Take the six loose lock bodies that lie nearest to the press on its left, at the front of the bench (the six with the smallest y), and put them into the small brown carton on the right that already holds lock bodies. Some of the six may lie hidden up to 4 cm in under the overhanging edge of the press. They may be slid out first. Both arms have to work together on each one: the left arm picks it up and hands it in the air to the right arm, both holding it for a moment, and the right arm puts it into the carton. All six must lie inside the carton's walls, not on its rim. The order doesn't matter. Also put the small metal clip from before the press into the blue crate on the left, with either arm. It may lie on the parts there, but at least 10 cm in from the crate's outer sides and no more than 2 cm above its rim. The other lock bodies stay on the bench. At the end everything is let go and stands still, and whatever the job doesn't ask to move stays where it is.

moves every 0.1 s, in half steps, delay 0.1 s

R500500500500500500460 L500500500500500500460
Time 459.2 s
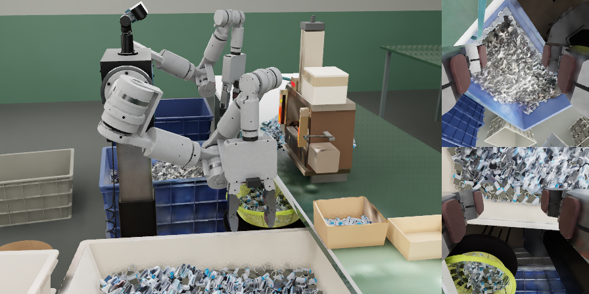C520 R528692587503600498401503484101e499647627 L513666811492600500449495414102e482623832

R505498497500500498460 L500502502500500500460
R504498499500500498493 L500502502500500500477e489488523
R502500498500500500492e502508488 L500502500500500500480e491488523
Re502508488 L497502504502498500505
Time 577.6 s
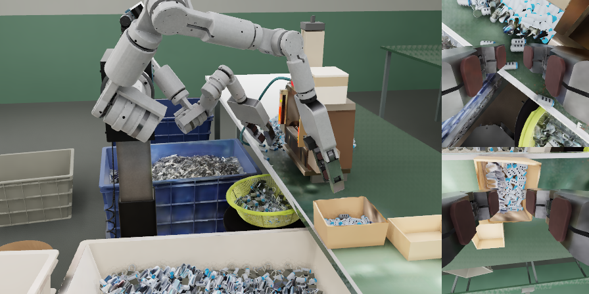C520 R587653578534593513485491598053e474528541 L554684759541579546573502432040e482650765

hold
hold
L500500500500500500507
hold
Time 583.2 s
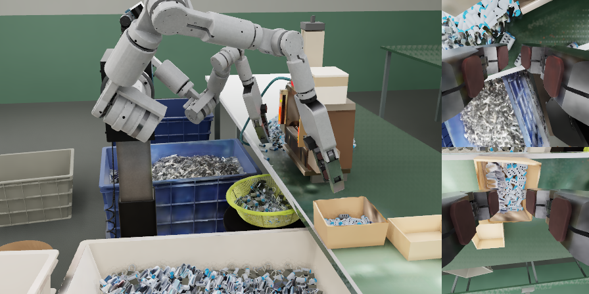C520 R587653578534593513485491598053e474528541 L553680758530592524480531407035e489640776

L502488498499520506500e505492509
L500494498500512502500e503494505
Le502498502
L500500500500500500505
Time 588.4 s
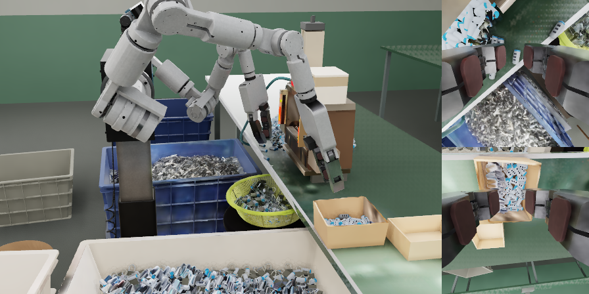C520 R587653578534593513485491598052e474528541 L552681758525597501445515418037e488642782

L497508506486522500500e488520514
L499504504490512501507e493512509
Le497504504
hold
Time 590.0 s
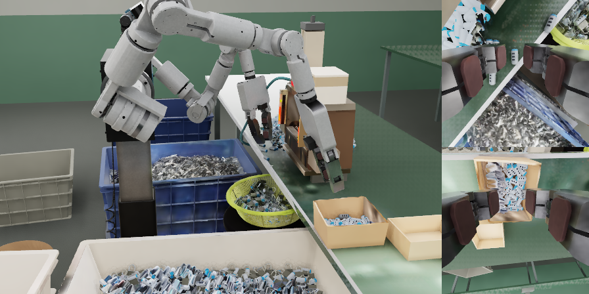C520 R587653578534593513485491598053e474528541 L551683759524596488434507426036e486646785

hold
L500500500500500500506
L500500500
hold
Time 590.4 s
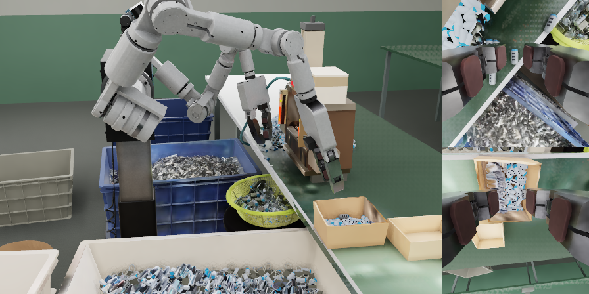C520 R587653578534593513485491598052e474528541 L551683759524596488434507426036e486646785

hold
hold
hold
hold
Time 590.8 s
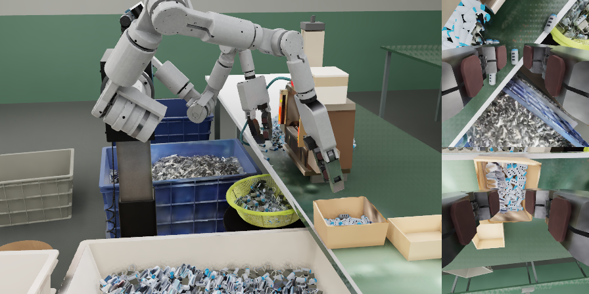C520 R587653578534593513485491598051e474528541 L551683759524596488434507426035e486646785

L500500500500500500506
hold
hold
hold
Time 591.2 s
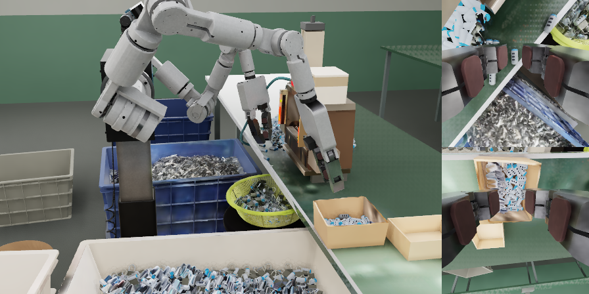C520 R587653578534593513485491598052e474528541 L551683759524596488434507426033e486646785

L500500500500500500509
hold
hold
L500500500500500500505
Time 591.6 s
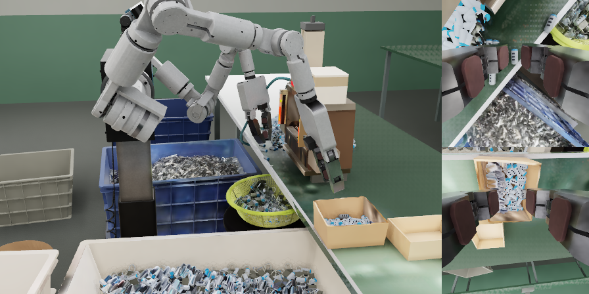C520 R587653578534593513485491598053e474528541 L551683759524596488434507426034e486646785

hold
hold
hold
L505510497500500500505
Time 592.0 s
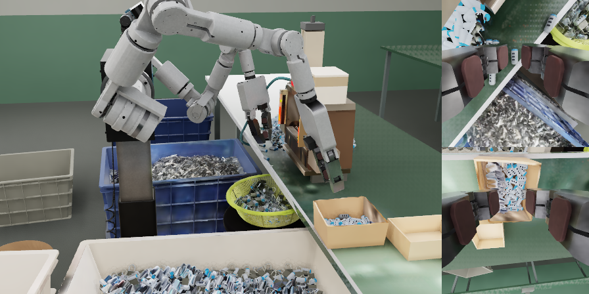C520 R587653578534593513485491598051e474528541 L551683759524596488434507426035e486646785

L509520493
L509524491
L507526491e495510521
L507526491e494510527
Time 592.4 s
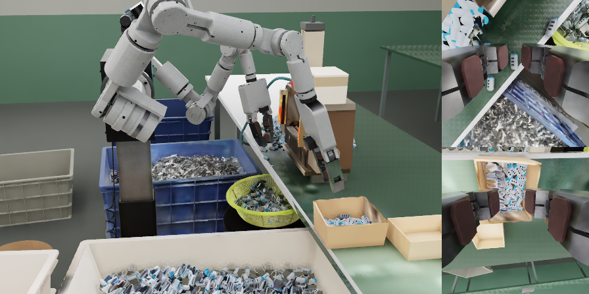C520 R587653578534593513485491598052e474528541 L554686757525596488434507425033e485648785

L506518499502502500508
L502516500
L502518500
L502516500
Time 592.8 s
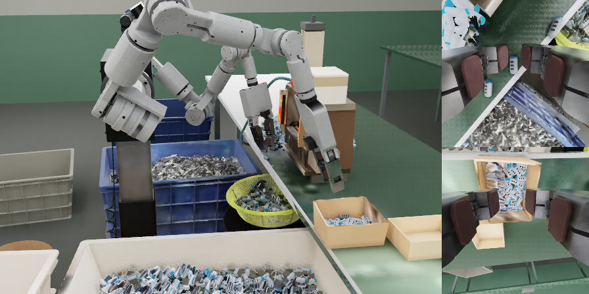C520 R587653578534593513485491598053e474528541 L555690756524596488434508426033e484649789

L500512502500500500506e495504521
L500508502500500500491e497502524
L500506502500500500491
L500504502500498500492
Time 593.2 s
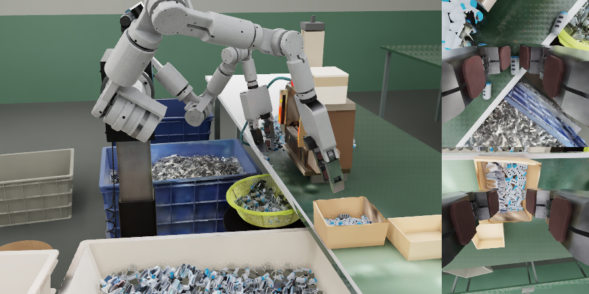C520 R587653578534593513485491598052e474528541 L555693757524596488433508426024e483650792

L500504500500498500495
hold
hold
L500504500e500498516
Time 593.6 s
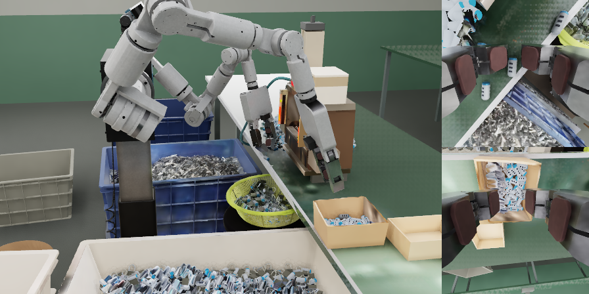C520 R587653578534593513485491598051e474528541 L555693757524596488434507425017e483651792

L500506500e499500518
L499506504
L500506502
L500506500
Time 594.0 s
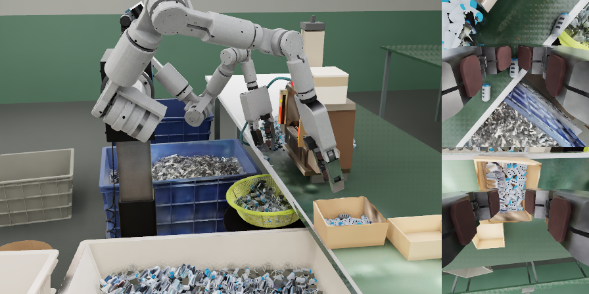C520 R587653578534593513485491598052e474528541 L555694756525596488434508425017e483651794

L498506500
L498504500
L500504500
hold
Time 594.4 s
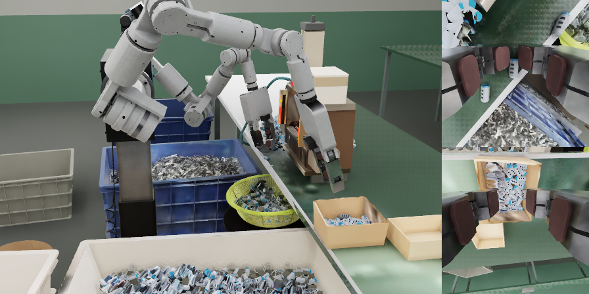C520 R587653578534593513485491598053e474528541 L555694756525596488434508425017e482651794

hold
L500494502
L498488500
L498480500
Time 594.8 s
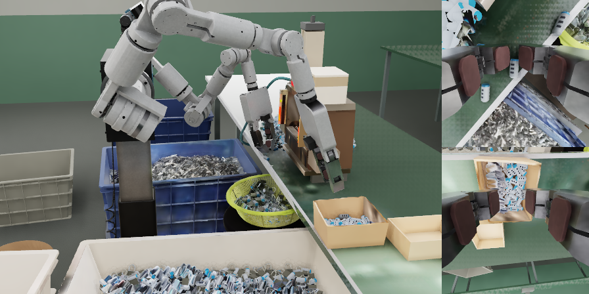C520 R587653578534593513485491598051e474528541 L555694757525596488434508425017e483651794

L500472500e513480506
L500470500e513478508
L500470502
L500472500
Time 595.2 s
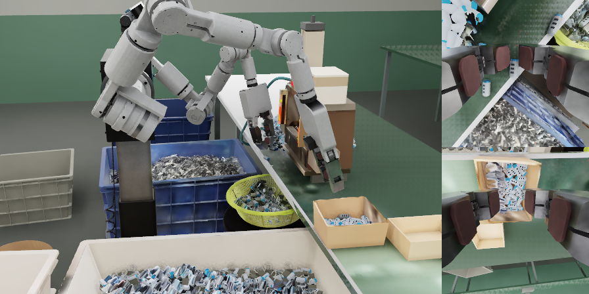C520 R587653578534593513485491598052e474528541 L554690756524596488434507426017e485648794

L500472498
L498478500
L500490500
hold
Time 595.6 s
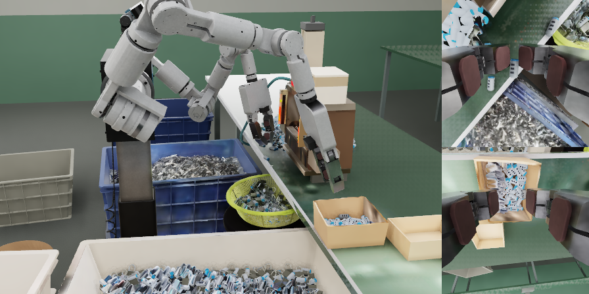C520 R587653578534593513485491598053e474528541 L553685757524596489434508425017e486645794

hold
hold
hold
hold
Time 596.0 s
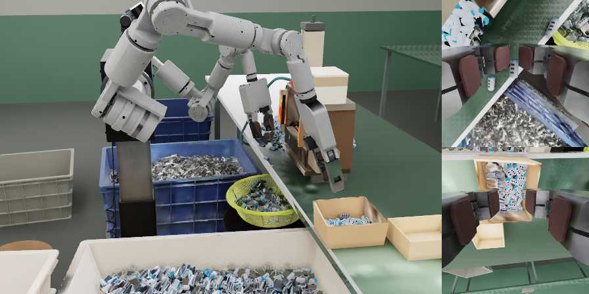C520 R587653578534593513485491598051e474528541 L554685757524596489434508425017e486645794

hold
hold
hold
hold
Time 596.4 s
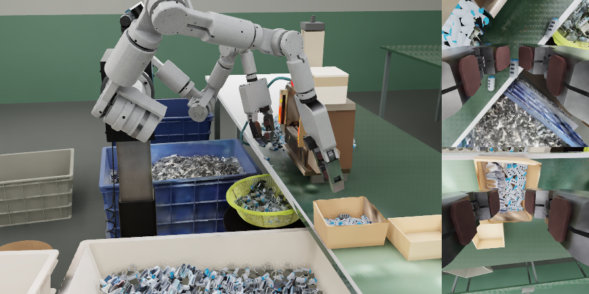C520 R587653578534593513485491598052e474528541 L554685757524596489434508425017e486645794

hold
hold
hold
hold
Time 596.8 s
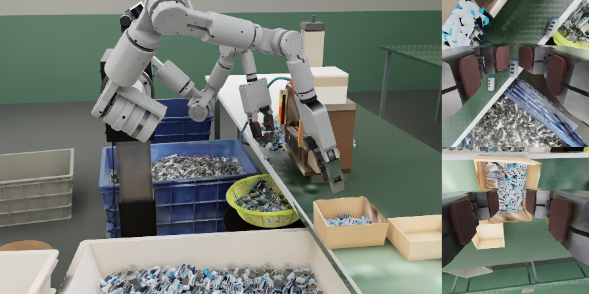C520 R587653578534593513485491598053e474528541 L554685757524596489434508425017e486645794

hold
hold
hold
hold
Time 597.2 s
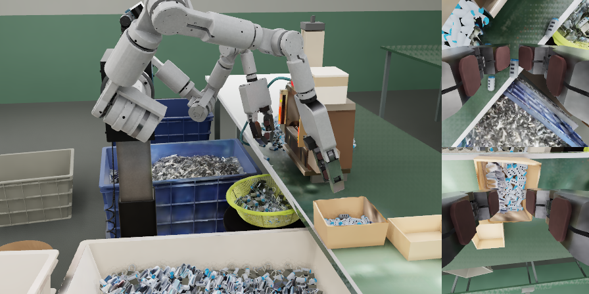C520 R587653578534593513485491598052e474528541 L554685757524596489434508425017e486645794

hold
hold
hold
hold
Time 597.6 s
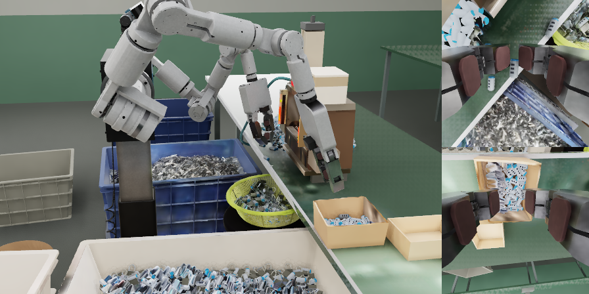C520 R587653578534593513485491598051e474528541 L554685757524596489434508425017e486645794

hold
hold
L502496488498494500500
L503492478496488501500
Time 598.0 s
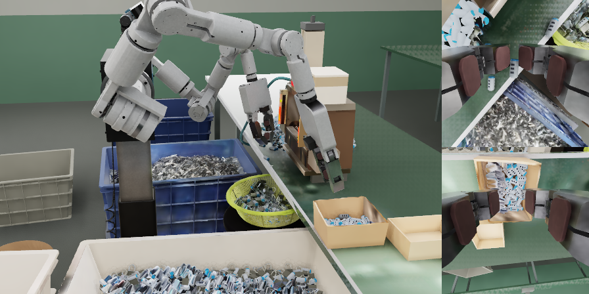C520 R587653578534593513485491598052e474528541 L554685757524596489435507425017e487644793

L504488474496488501500
L504488474496486501500
L503494482498492502500
L503494482498492502500e507488507
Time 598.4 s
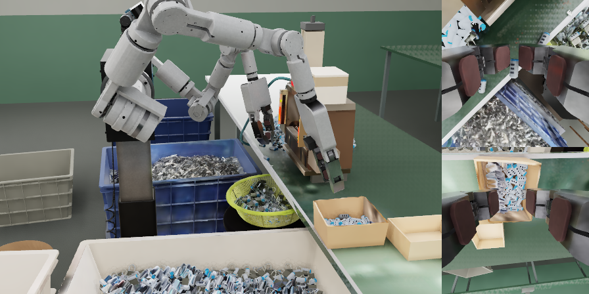C520 R587653578534593513485491598053e474528541 L554683752524596488442504419017e488643789

L503490476496488501500e507484505
L506488475496488499500
L504490474496486501500
L502494484498492502500
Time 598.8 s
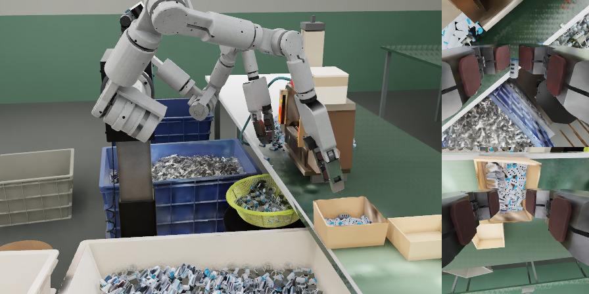C520 R587653578534593513485491598051e474528541 L555681747524596487450501414017e489641788

L504494484498492502500e506486511
L505492479496486501500e509482509
L507492477496486501500
L507492477498488502500
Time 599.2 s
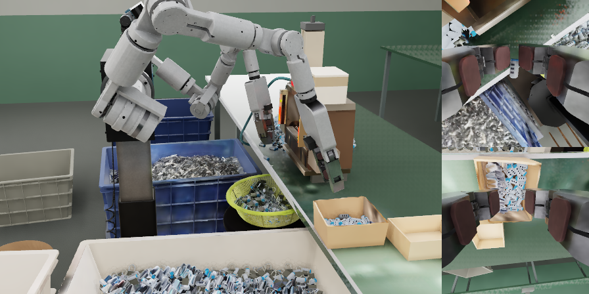C520 R587653578534593513485491598052e474528541 L556680743524596487458498409017e490638787

L508492473496486501500
L508492473496484501500e508482503
L508492473496486501500e510478512
L509494479498488502500
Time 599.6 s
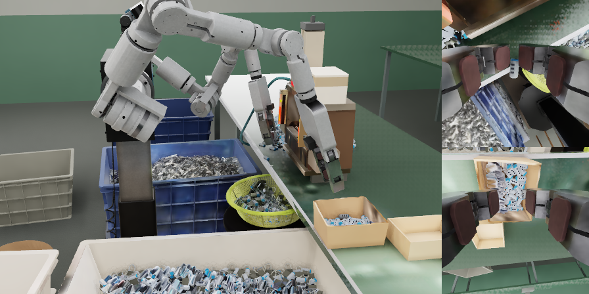C520 R587653578534593513485491598053e474528541 L557678736524596486468494405017e491636785

L506496489498492500500
L504498486498494500500
L506498485498490502500e506482513
L507496483496490501500e509478520
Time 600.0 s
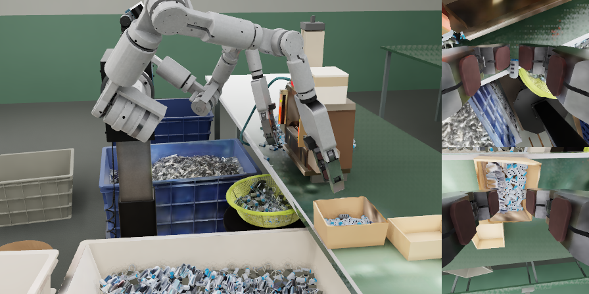C520 R587653578534593513485491598052e474528541 L559677733524596486475492403017e492633784

L510496489498492500500
L508496489498492500500
L506496487498492502500
L504498488e506482513
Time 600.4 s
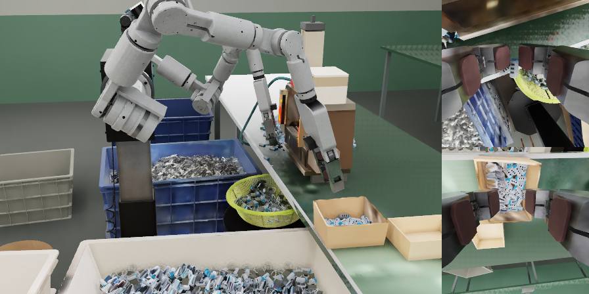C520 R587653578534593513485491598051e474528541 L560677731525596486482491402017e493631786

L503498490498496500500e507482521
L505498497500494500500
L505498495500494500500
L505498493
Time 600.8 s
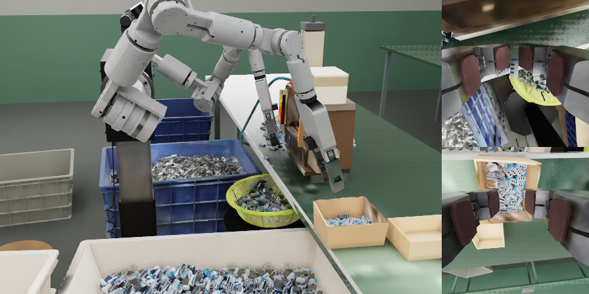C520 R587653578534593513485491598052e474528541 L561676729525596486486489402017e494628787

L503500492498496502500e504488511
L503500492e504486515
L505498497500498500500
L503500496500496500500
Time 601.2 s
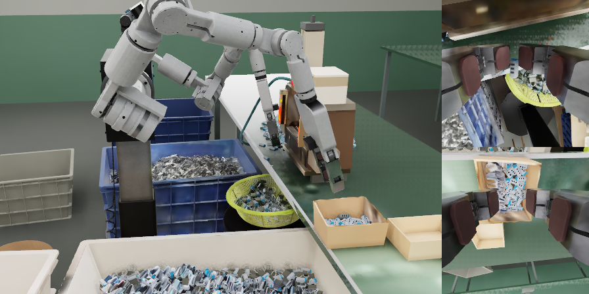C520 R587653578534593513485491598053e474528541 L562676727525596486488488401017e495626787

L501500496
L501500496498498500500
L503498496e502490512
L503500496500498500500e504486513
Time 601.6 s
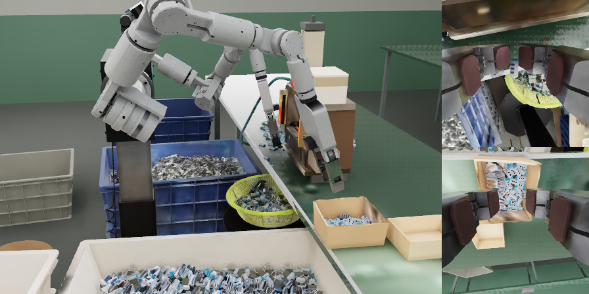C520 R587653578534593513485491598052e474528541 L562676726525596485491487401017e495626787

L505498497500496500500
L503498496
L503500496
L503500496500498500500
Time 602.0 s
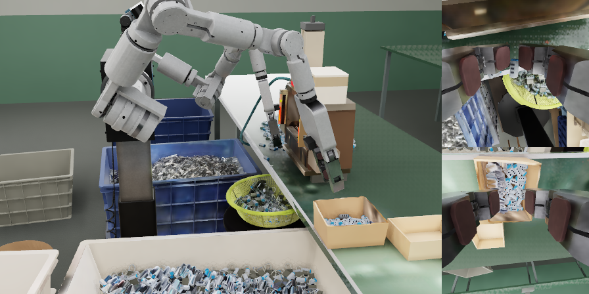C520 R587653578534593513485491598052e474528541 L563676725525596486492487401017e496624788

L501500496500496500500
L501500494
Le503490510
Le502490512
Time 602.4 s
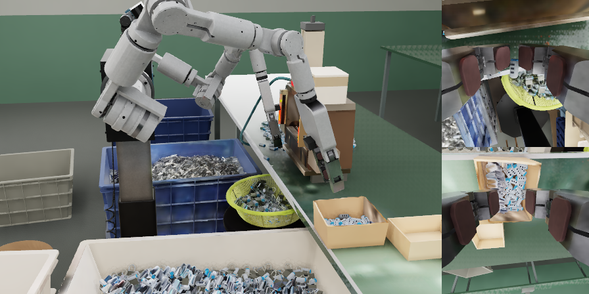C520 R587653578534593513485491598053e474528541 L563676724525596486494487401017e496624788

L501498504
hold
hold
hold
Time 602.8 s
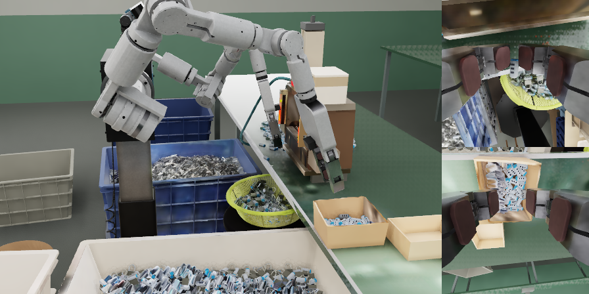C520 R587653578534593513485491598052e474528541 L563675724525596486494487401017e496623788

hold
hold
hold
hold
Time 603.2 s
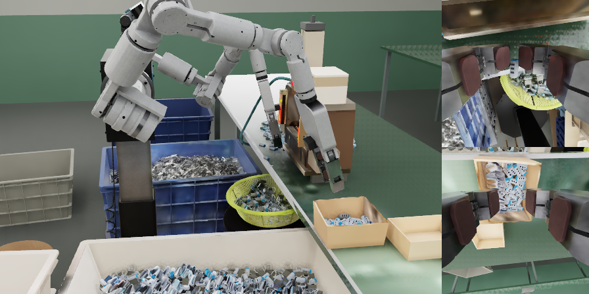C520 R587653578534593513485491598051e474528541 L563675724525596486494487401017e496623788

hold
hold
hold
hold
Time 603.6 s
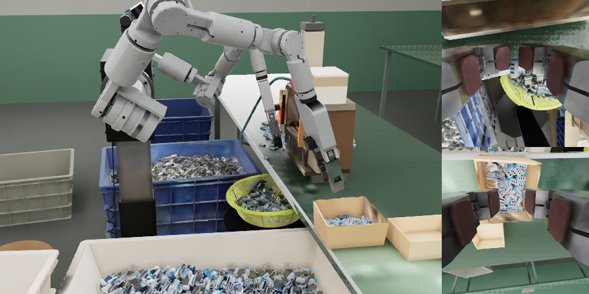C520 R587653578534593513485491598052e474528541 L563675724525596486494487401017e496623788

hold
hold
hold
hold
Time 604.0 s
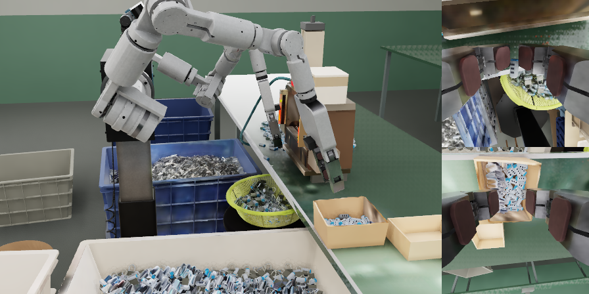C520 R587653578534593513485491598053e474528541 L563675724525596486494487401017e496623788

hold
hold
hold
hold
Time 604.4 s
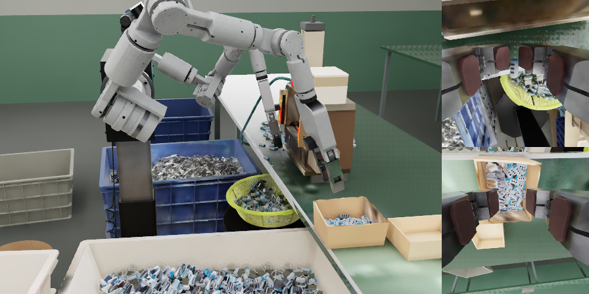C520 R587653578534593513485491598052e474528541 L563675724525596486494487401017e496623788

hold
hold
hold
hold
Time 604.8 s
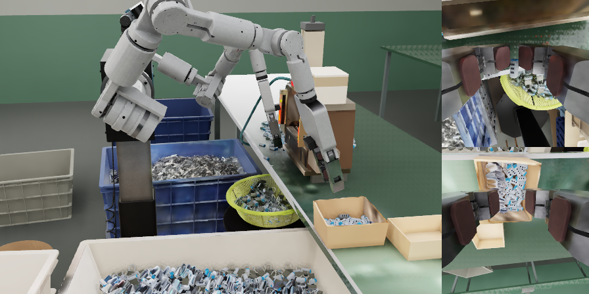C520 R587653578534593513485491598051e474528541 L563675724525596486494487401017e496623788

hold
R498506512502498502500e508502503
R491524545505492505500e521508505
R481548590511482508500e539518508
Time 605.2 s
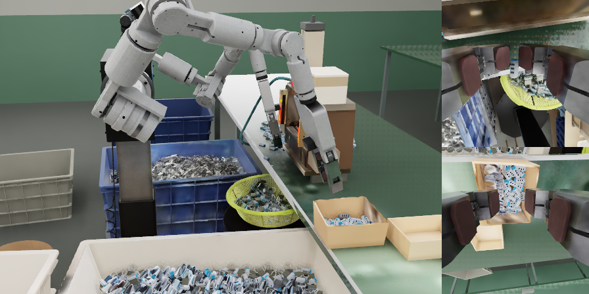C520 R586654580532594515484490598052e476529541 L563675724525596486494487401017e496623788

R469566633518474513500e555530512
R456578665526472516500e570542516
R441582696532468517500e580554518
R424580717538466518500e586568521
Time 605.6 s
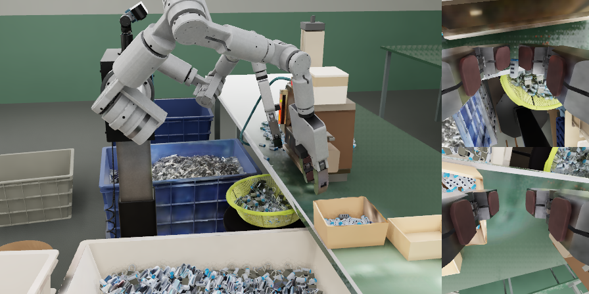C520 R578668611518592535466472590053e487536544 L563675724525596486494487401017e496623788

R415568726544470517500e588580521
R407554733548474517500e588594521
R407536725550478517500e584608522
R414516714552486518500e575618523
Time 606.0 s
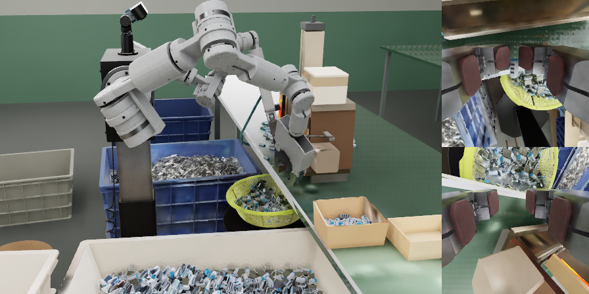C520 R560680661497575566453441566052e505554548 L563675724525596486494487401017e496623788

R429500698552494516500e564624521
R447488672549502513500e550624519
R466482651546508515500e540628518
R486482625542514516500e528626516
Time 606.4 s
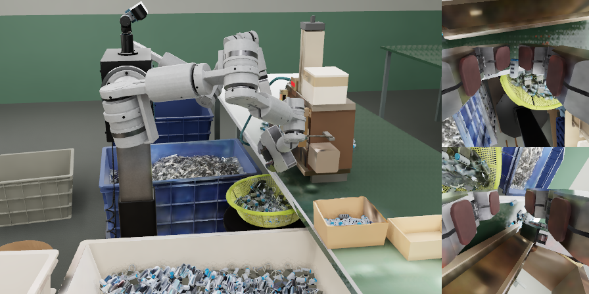C520 R547679702489544589458417536051e518579552 L563675724525596486494487401017e496623788

R504488600534518515500e516618514
R511494576528518514500e506604511
R520500555523518511500e501592508
R523508538515516510500e497574506
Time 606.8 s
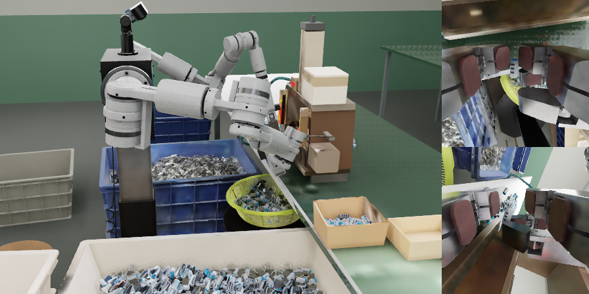C520 R549675722498520598469407519052e521602555 L563675724525596486494487401017e496623788

R517506525511512508500e495550503
R510504514507508505500e497530504
R504504503e498510500
hold
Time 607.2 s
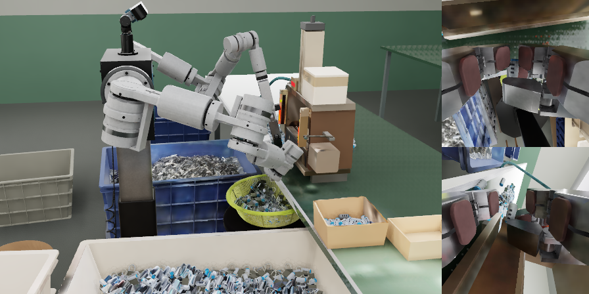C520 R552677726505513599475404514053e521612556 L563675724525596486494487401017e496623788

hold
hold
hold
hold
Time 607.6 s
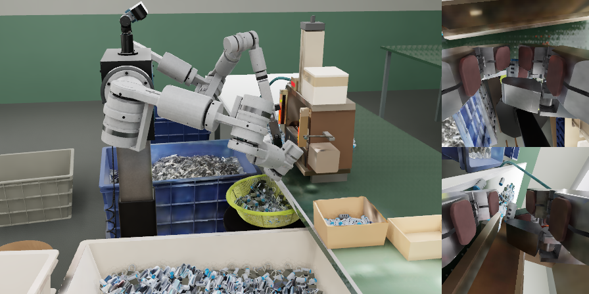C520 R552676726505513599475404514052e521612556 L563675724525596486494487401017e496623788

hold
hold
hold
hold
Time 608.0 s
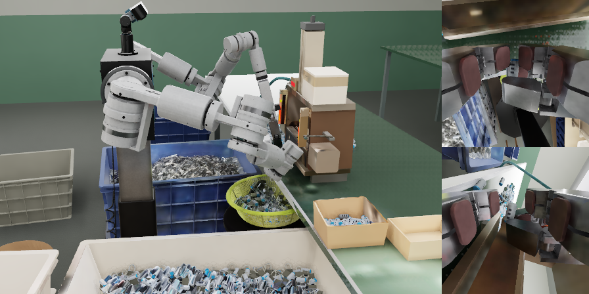C520 R552676726505513599475404514051e521612556 L563675724525596486494487401017e496623788

hold
hold
hold
hold
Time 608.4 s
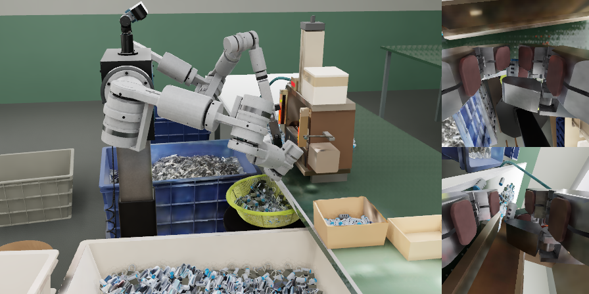C520 R552676726505513599475404514052e521612556 L563675724525596486494487401017e496623788

hold
hold
hold
hold
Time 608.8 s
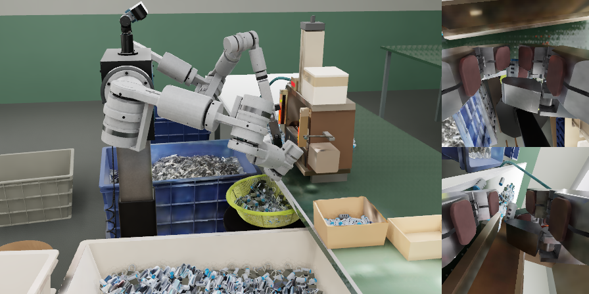C520 R552676726505513599475404514053e521612556 L563675724525596486494487401017e496623788

hold
hold
R506496501
R514492500
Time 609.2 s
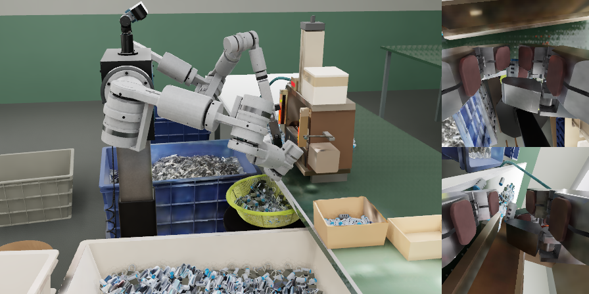C520 R552676726505513599475404514052e521612556 L563675724525596486494487401017e496623788

R510494499498500500491
R502498498498500500491
R500498500500500498490
R500500502500500498490
